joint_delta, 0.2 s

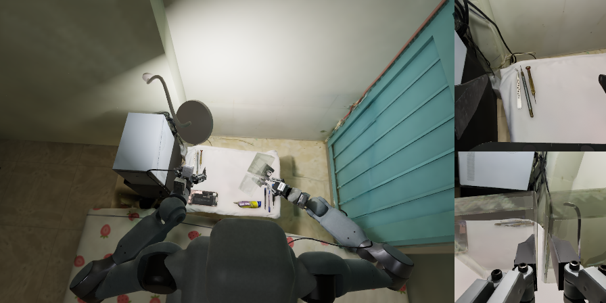R joints -51 28 -26 94 32 36 -18, 404 -100 403, 47 88 -12, 87 -43 25, 14. L joints 85 -38 -19 -138 -60 33 -40, 425 209 472, 82 -12 -56, -16 -99 -2, 101. Camera 35 45 1596, 38 1 -92, 6 -100 1

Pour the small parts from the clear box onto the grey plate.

R543506538530351462493486
